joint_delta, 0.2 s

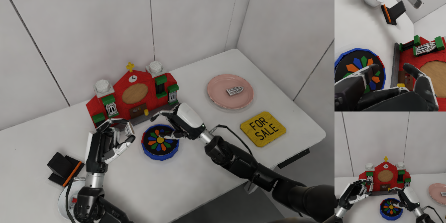R joints -12 -14 29 8 -36 -5 -16, 502 -33 106, 38 79 -49, 69 11 72, 46, tips -10 116 178, -8 185 179, -9 118 108, -35 125 113, -59 129 105. L joints -20 -14 38 1 4 4 -64, 451 74 240, -17 -94 30, 91 -4 41, 31, tips 8 123 181, 8 176 179, 12 122 112, 39 125 116, 64 129 106. Camera 92 140 789, 53 -28 -80, -46 -89 0

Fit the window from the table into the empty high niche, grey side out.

R503499502495514502499507t500501500 L523498469495482498521484t500500500
